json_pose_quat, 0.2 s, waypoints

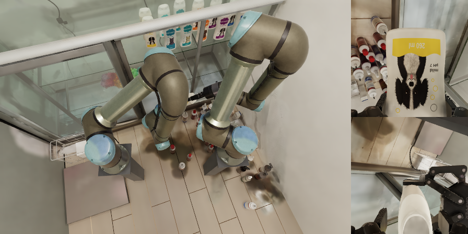R 371 -131 632, 7 79 -61, -54 54 64, 69. L 381 -79 583, 55 -40 -73, 83 30 47, 71. Camera -210 6 1642, 41 -3 -91, -7 -100 0
{"right": {"position": [0.371, -0.131, 0.632], "rotation": [0.155, -0.240, 0.865, 0.413], "gripper": 0.069}, "left": {"position": [0.381, -0.079, 0.583], "rotation": [0.367, 0.592, 0.717, 0.021], "gripper": 0.071}}

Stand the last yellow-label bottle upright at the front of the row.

{"right": {"gripper": 0.068}, "left": {"position": [0.389, -0.078, 0.593], "rotation": [0.379, 0.575, 0.725, 0.025], "gripper": 0.031}}
